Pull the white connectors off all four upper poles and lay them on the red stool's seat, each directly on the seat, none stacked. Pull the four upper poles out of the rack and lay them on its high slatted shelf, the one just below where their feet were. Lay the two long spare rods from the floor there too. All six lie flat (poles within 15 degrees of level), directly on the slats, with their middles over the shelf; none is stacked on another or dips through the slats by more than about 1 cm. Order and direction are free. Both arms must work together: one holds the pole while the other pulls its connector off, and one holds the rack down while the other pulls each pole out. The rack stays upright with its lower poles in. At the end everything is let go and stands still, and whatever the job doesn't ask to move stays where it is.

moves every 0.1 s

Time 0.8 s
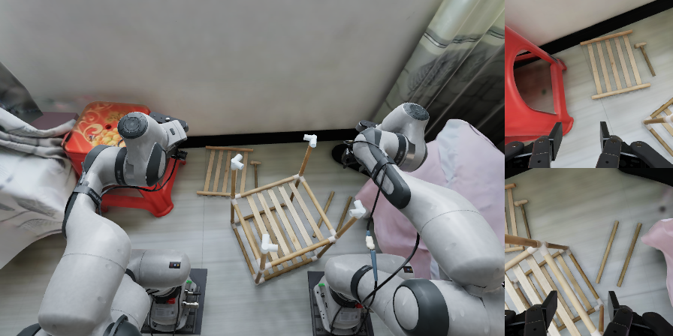C558 R598715385487599510596515478060e595633259 L433701388499591541595514472046e427644241

R488507518484507508500 L530497512496509506500
R489507517483508508500 L530497513496509506500
R489506517483508507500 L531498513496510507500
R487506518484507507500 L530498512496510507500
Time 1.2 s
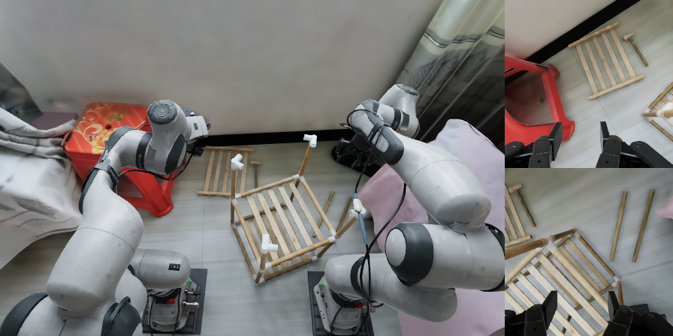C558 R593719392476596489591519463060e595628283 L447700393495593536588521457046e427638251

R488506518484507508500 L530497512497510506500
R489507518484507508500 L530497513497510506500
R489506519484507508500 L530498512497510506500
R487506518484507508500 L531499513498510506500
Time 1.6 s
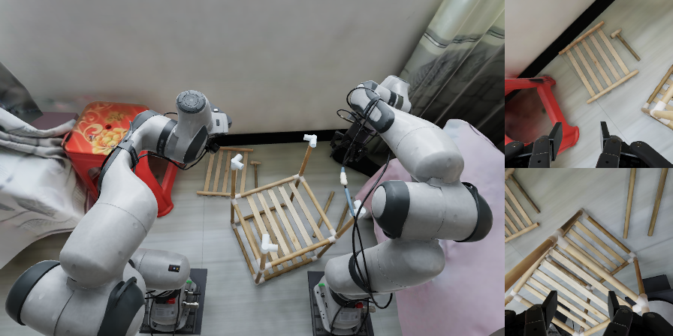C558 R588722399462588470584519448060e594630307 L460699398492594534578527443046e428633261

R488506518483507508500 L531499513498510506500
R489506519483507508500 L530499512498511506500
R489506519484507508500 L531499512498511506500
R489505519484507508500 L530499512499510505500
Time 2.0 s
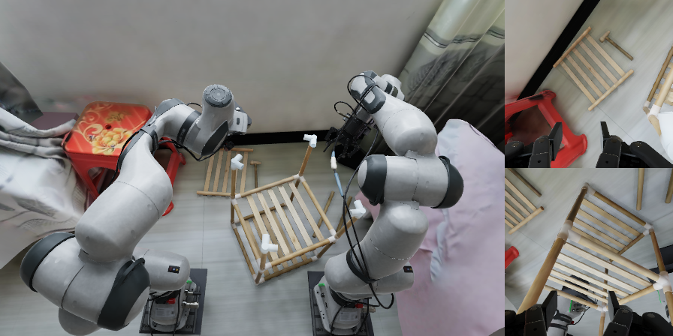C558 R583726406448573456575514435060e595638328 L474699403490594534565532431046e430630271

R490504517485507508500 L531501510499510506500
R491505517486506508500 L531501510499511506500
R491505514487505507500 L532504508499512506500
R491504513488505506500 L532506507499512506500
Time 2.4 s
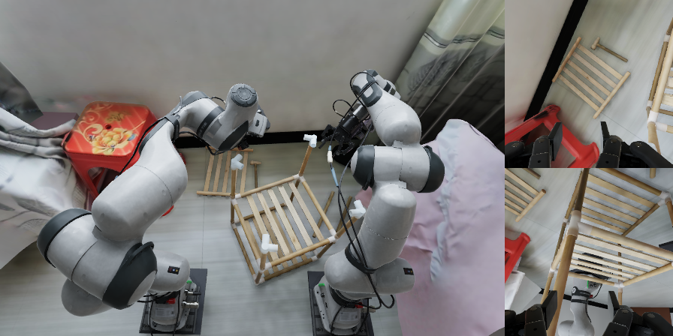C558 R579729412436556448567508427060e598649343 L487700406488593535548536420046e432629280

R492503512489505505500 L531510503500512506500
R493503510489504505500 L531511501501512506500
R493503509490503505500 L529514498501513506500
R493504509491503505500 L528516497501513506500
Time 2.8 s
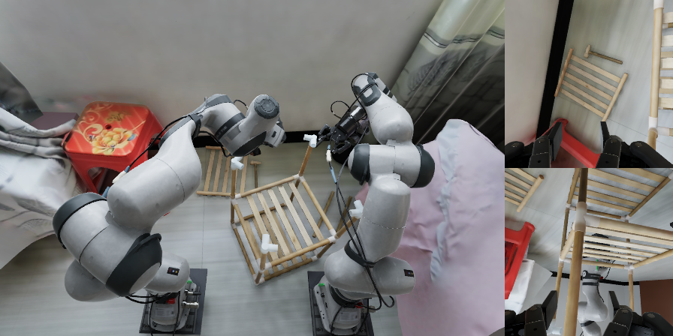C558 R576731416429543444563501422060e600659351 L500706405486591538528541413046e435628286

R494502507492504505500 L527517496501512505500
R494501506492503505500 L527518495501513505500
R497501504495502502500 L527519493501513505500
R499501502 L527519493502513505500
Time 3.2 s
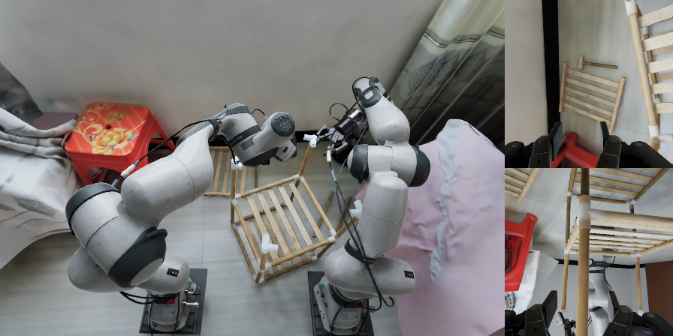C558 R575732418425534443560497420060e603664355 L512713402487590542507543410046e437628291

R499498500 L526519493502513505500
R499498500 L526519493501513504500
L526519493500513504500
L526519494501513504500
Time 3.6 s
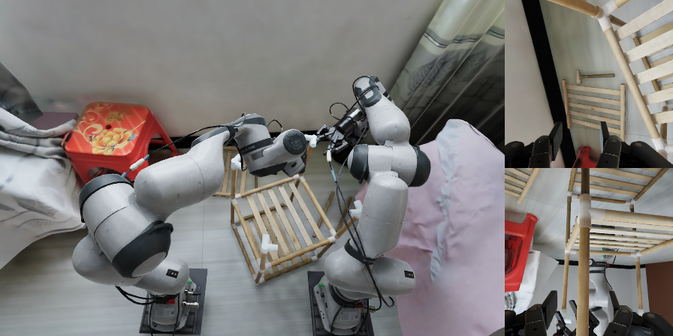C558 R575731418425534443559497420060e602664355 L523721398490588546486545412046e439629296

L527519493501513504500
L527519492501514504500
L526518492500514503500
L526518492500514503500
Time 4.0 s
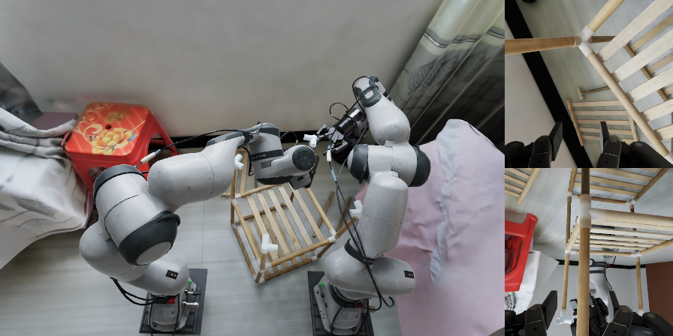C558 R574731418425534443559497420060e602664355 L534729394495587548465544417046e442630303

L526519492500514503500
L528520491500514503500
L527519491500514503500
L526518491500514503500
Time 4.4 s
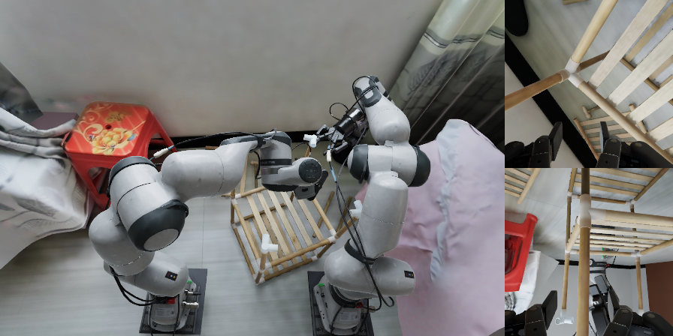C558 R574731418425534443559497420060e602664355 L545738390502587549446542427046e446632310

L526518491499514502500
L526519491499514502500
L523517493500513502500
L521516492500512502500
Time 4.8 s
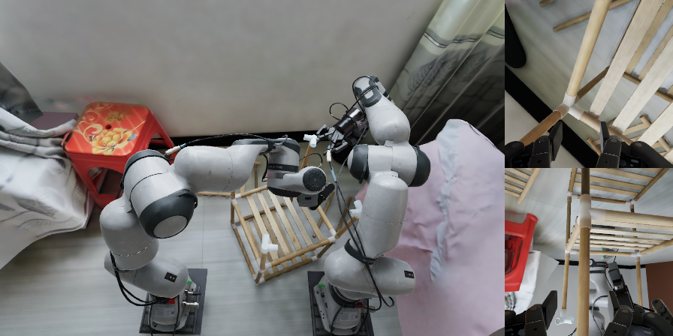C558 R574731418425534443559497420060e602664355 L555745385508588547431539439046e449636317

L519514493499511502500
L518513494499510501500
L516512496500509501500
L514512495500508501500
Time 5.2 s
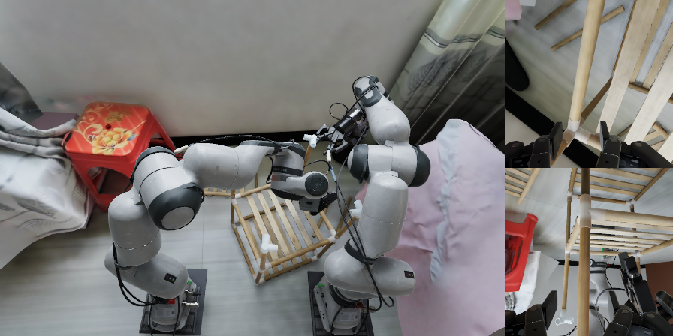C558 R574731418425534443559497420060e602664355 L562751382513589545422537450046e452639322

L513511496500507501500
L513510497499507501500
L511510498499507501500
L509508498500506500500
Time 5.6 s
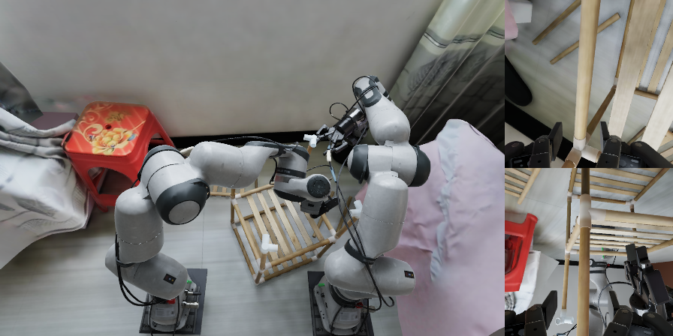C558 R574731418425534443559497420060e602664355 L566755381516589542416535458046e455641326

L505505499500503500500
L504504499500502500500
L505504499500503501500
L506506499500503501500
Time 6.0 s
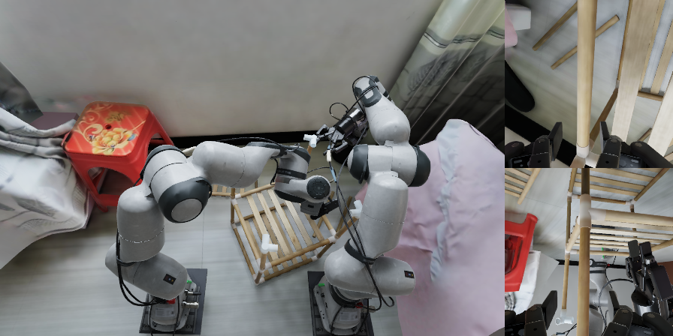C558 R574731418425534443559497420060e602664355 L568757380517589542414534461046e456643327

L506506499500503500500
L505505499500503500500
L504504499500503500500
L503502500
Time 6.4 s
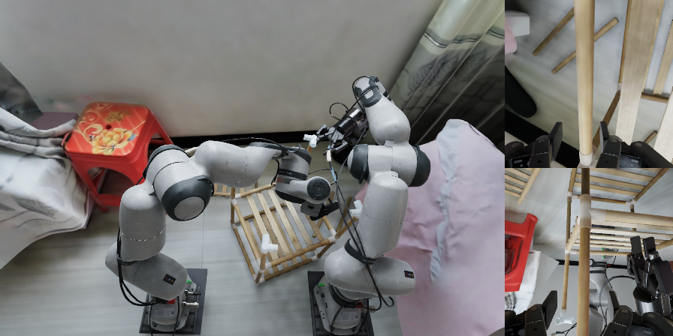C558 R574731418425534443559497420060e602664355 L570758380518589541413534464046e457644329

L502501500
hold
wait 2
R497502497 L501505502
R493503494 L501509504
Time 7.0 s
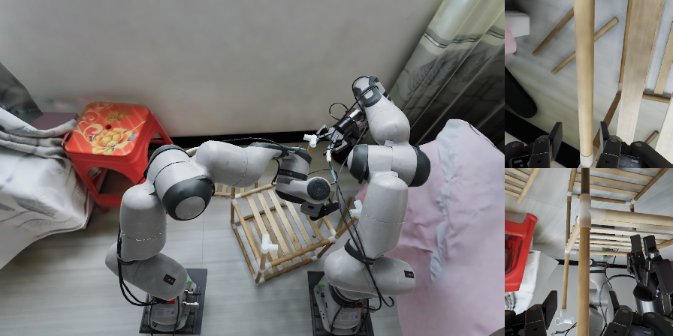C558 R574732418425534443559497420060e602663355 L570760380518589541413534465046e457645330

R485507489 L502515507
R481509485 L503518508
R481510484 L503518508
R483509485 L503515507
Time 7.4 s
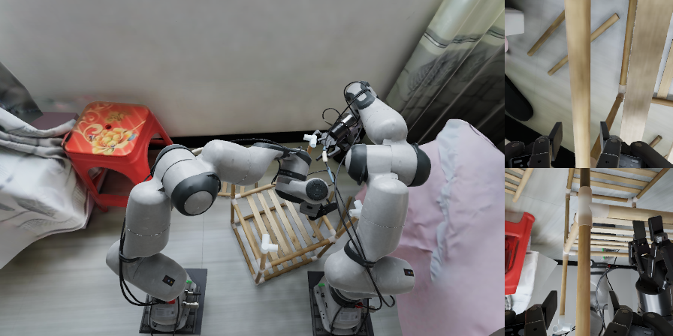C558 R566735412425534443560497420060e598658352 L570767383518590541413534465046e460649333

R487508488 L502511506500500500460
R488507490 L502509505500500500460
R491505492500500500460 L502505502500500500460
R492504493500500500460 L501501501501500499469
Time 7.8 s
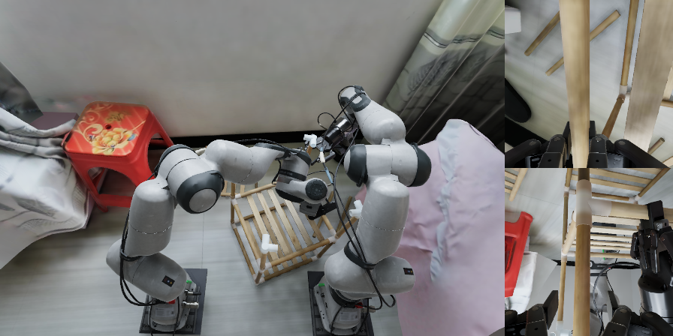C558 R561737409425534443560497420053e596655349 L571770385518590541413534465021e461651335

R496503496500500501460 L501499500501500500479
R499502499501500501460 L501499500500500500479
R500500501500500500462 L501499500500500500479
R500500501500500500472
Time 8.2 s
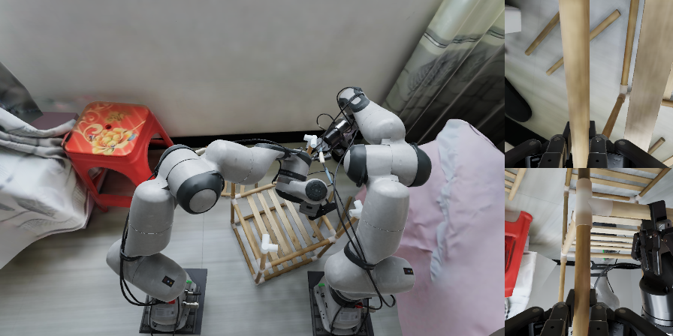C558 R560738408425534443560497420018e596655349 L571770385518589541413534465021e461651335

R500500499500500500481 L500502499
R500500498500500500483 L500505498
R500496498500500500483 L499505497
R500493498500500500483 L499506496
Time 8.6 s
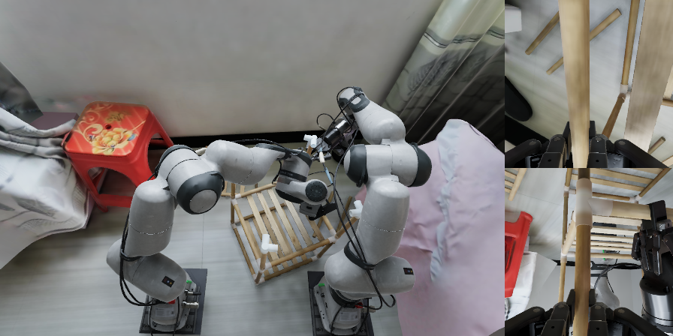C558 R560738408425534443560497420018e596655349 L571770385518589542413534465021e461651335

R500485498 L499506496
R500480499 L499506497
R499480500 L498507497
R498479500 L497508497
